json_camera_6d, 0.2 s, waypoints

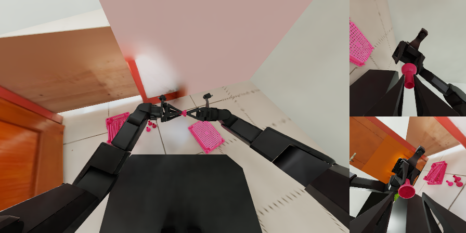R 72 -15 494, -100 -3 -4, -4 -6 100, 57. L 22 -17 488, 100 5 7, 9 -50 -86, 18. Base. Camera 769, 0 -50 -87
{"right": {"position": [0.072, -0.015, 0.494], "rotation": [0.037, -0.998, -0.059, -0.043, -0.060, 0.997], "gripper": 0.057}, "left": {"position": [0.022, -0.017, 0.488], "rotation": [0.007, -0.866, 0.500, 0.089, -0.497, -0.863], "gripper": 0.018}, "base": [0.000, 0.000, 0.000]}

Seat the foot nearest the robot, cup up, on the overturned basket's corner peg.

{"right": {"position": [0.069, -0.015, 0.494], "rotation": [0.036, -0.998, -0.058, -0.039, -0.059, 0.997], "gripper": 0.058}, "left": {"position": [0.022, -0.017, 0.488], "rotation": [0.007, -0.867, 0.497, 0.091, -0.495, -0.864], "gripper": 0.000}, "base": [0.000, 0.000, 0.001]}
